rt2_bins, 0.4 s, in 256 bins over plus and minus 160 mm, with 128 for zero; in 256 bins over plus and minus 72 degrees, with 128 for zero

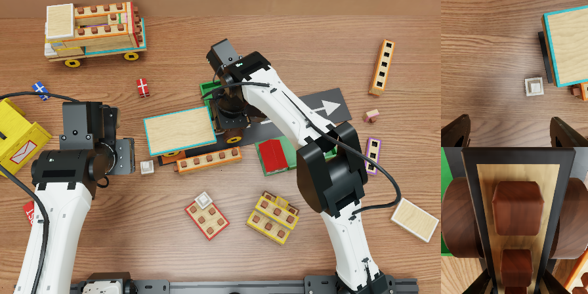R 393 32 61, -5 28 -96, -98 -22 -1, 31. L 285 251 169, 42 1 -91, 1 -100 0, 60. Camera 31 40 899, 34 -1 -94, -2 -100 0

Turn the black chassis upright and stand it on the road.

0 128 129 128 129 128 128 87 128 128 128 128 128 128 89
